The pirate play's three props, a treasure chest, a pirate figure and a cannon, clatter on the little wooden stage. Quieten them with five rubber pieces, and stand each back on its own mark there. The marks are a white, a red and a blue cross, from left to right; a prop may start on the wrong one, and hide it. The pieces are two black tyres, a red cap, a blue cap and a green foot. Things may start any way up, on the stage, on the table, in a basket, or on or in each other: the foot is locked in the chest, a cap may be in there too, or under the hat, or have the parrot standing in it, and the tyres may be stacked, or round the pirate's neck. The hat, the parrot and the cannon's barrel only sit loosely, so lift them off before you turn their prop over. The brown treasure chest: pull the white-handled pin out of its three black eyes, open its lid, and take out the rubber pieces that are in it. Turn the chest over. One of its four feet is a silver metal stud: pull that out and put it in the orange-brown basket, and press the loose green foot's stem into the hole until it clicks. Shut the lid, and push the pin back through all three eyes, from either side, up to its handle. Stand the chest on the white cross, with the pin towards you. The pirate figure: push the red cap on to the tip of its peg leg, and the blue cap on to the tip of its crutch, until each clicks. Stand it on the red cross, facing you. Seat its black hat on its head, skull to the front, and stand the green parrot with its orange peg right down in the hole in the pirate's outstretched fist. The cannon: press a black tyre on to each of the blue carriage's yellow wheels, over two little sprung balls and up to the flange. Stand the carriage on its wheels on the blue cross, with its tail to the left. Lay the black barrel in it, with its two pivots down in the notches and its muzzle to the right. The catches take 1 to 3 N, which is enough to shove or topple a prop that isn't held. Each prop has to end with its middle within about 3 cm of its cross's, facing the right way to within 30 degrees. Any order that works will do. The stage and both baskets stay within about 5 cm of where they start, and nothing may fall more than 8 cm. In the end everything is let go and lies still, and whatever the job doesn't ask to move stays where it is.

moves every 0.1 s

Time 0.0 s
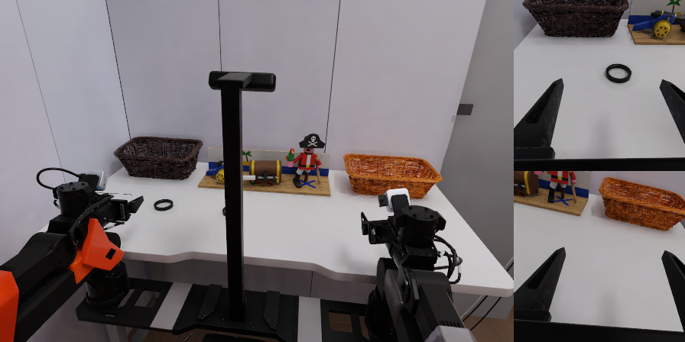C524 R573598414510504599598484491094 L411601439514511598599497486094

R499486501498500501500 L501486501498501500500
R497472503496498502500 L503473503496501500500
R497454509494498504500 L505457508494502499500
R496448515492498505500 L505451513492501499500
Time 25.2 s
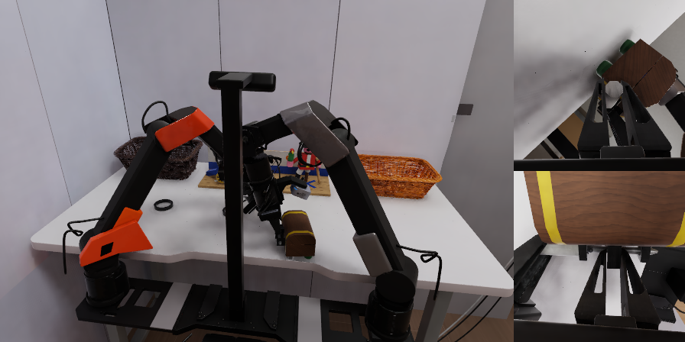C524 R512618422529596501499501400012 L513622439564557449570429507015

L499500519
L499501526
L499501532
L499501532
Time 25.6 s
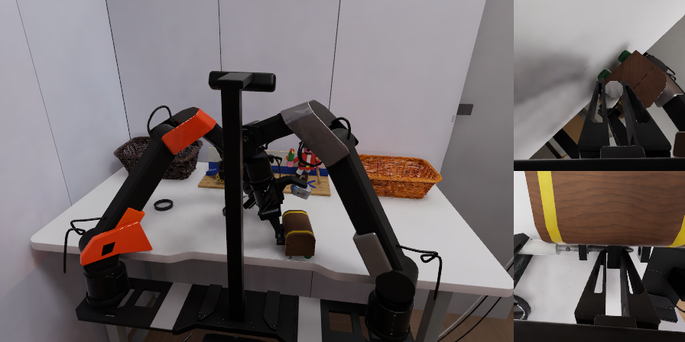C524 R512618422529596501499502400012 L513622446564558449570429506015

L499501530
L499501529
L499500530
L500500529
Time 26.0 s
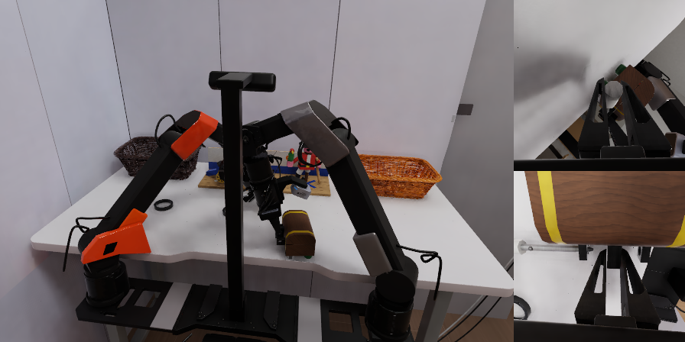C524 R512618422529596501499501400012 L513622456563559450570429506015

L500500528
R500496500500500506490 L500501518
R500492500499500512490 L500501509
R501487500499501518490 L499499503
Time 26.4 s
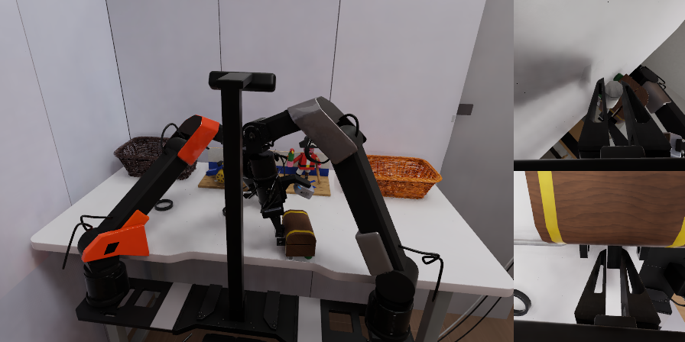C524 R512617422520598500500500400012 L513623462563559450571430507015

R502485501500501520490 L499498502
R503484500500501521490 L500497502
R504484500500501521490 L500498502
R506484500500501521490 L500498501
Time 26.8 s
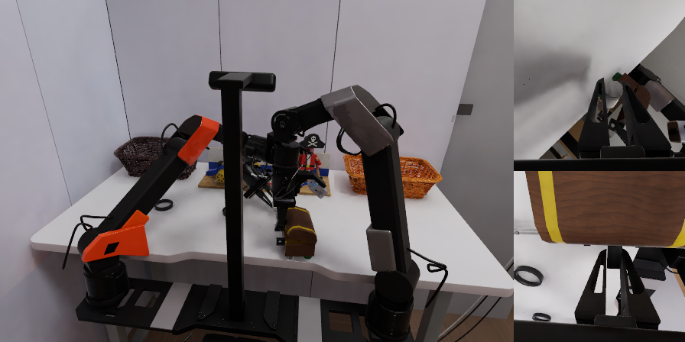C524 R513611422493600500500500400012 L513623462564558450570429507015

R507485500499501521490
R508486500499501521490
R509486500500501521490
R510487500500501521490
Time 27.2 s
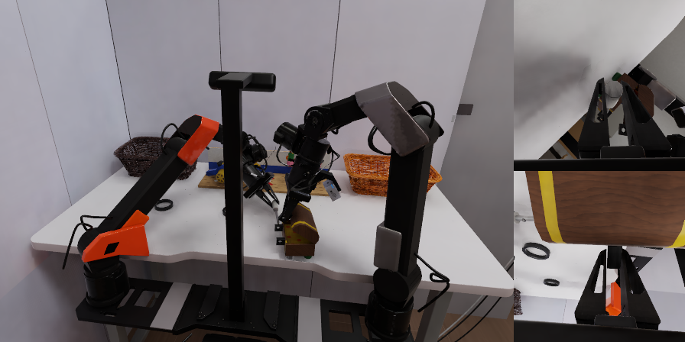C524 R515606422465594499500499400012 L513623462564558450570429507015

R510488500499501521490
R511489500499501520490
R512491500499501520490
R513492501500502520490
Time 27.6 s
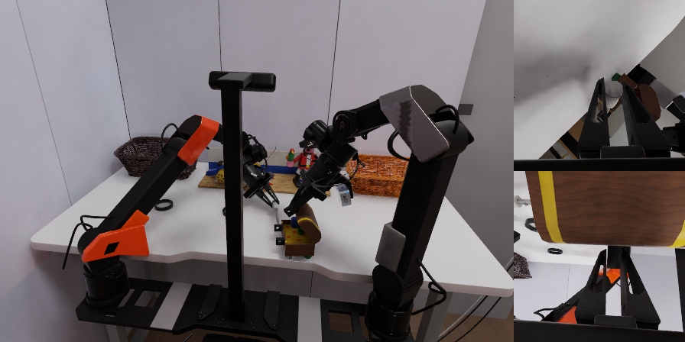C524 R519601422439580498501498400012 L513623462564558450570429507015

R514493501499502519490
R514494501499501519490
R514494502499502519490
R515496502499502519490
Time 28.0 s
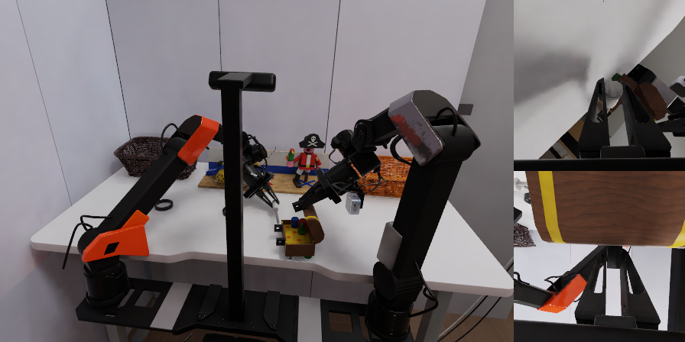C524 R524598422420560497502499400012 L513623462564558450570429507015

R515497502498502519490
R515499503497502519490
R514502504496502517490
R510503504495502511490
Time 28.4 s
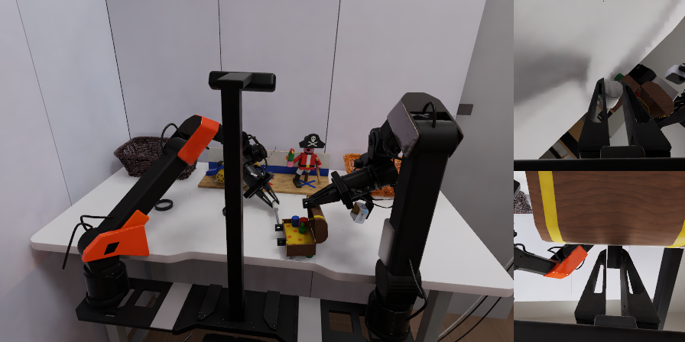C524 R529596422408539498502500400012 L513623462564558450570429507015

R508503503495502509490
R507501502497501510490
R508501503496501511490
R505503504495501507490
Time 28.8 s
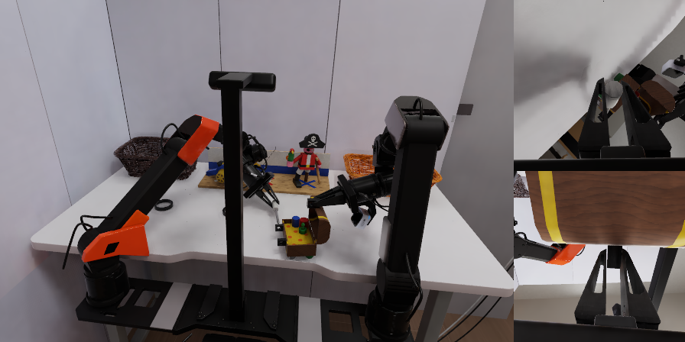C524 R532596422404527497503500400012 L513623462564558450570429507015

R505504504494501507490
R506503502498501509490
R506503503495502508490
R503503503494501504523
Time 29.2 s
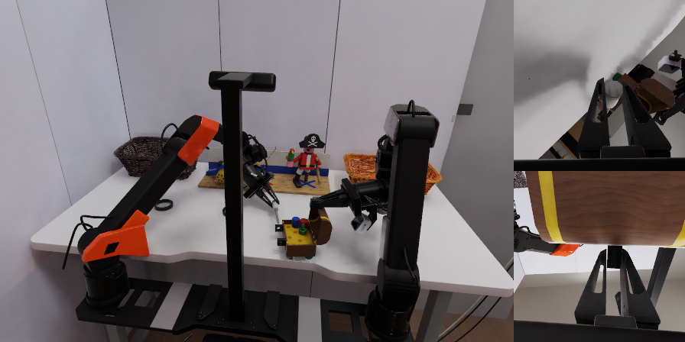C524 R534597422402518497503498400014 L513623462564558450570429507015

R501502502497500501523
R500502501499500500518
hold
hold
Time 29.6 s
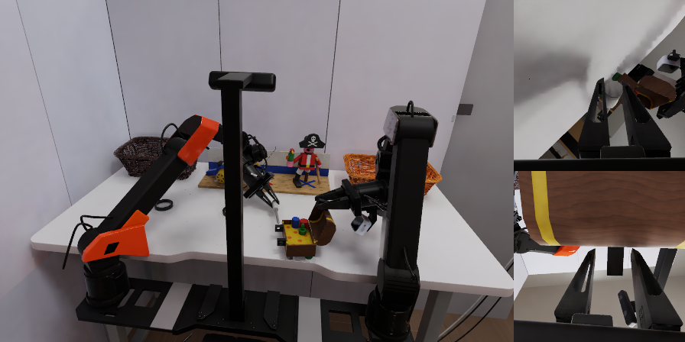C524 R534597422402517497502497400033 L513623462564558450570429507015

hold
hold
hold
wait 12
R511502501
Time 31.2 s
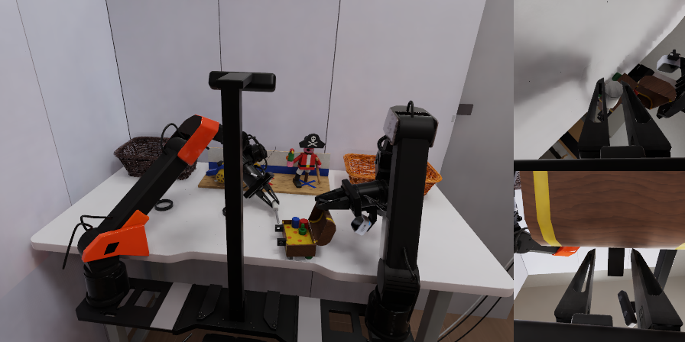C524 R534597422402518497503498400033 L513623462564558450570429507015

R521504501
R528508504502501499500
R530511506507500497500
R524508504512498494540
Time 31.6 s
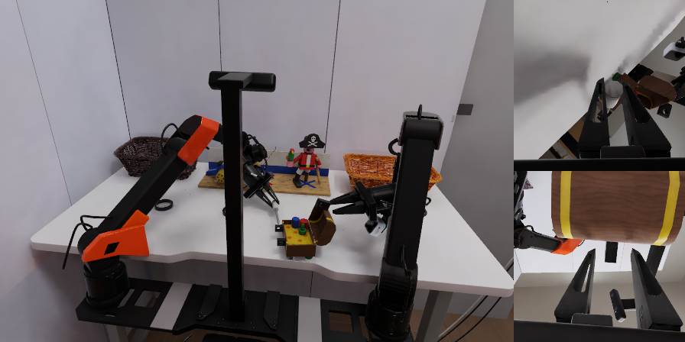C524 R544600422402522497504505400040 L513623462564558450570429507015

R518504501515496493540
R510500500517494492528
R506499500517494491508
R504500501519493491500
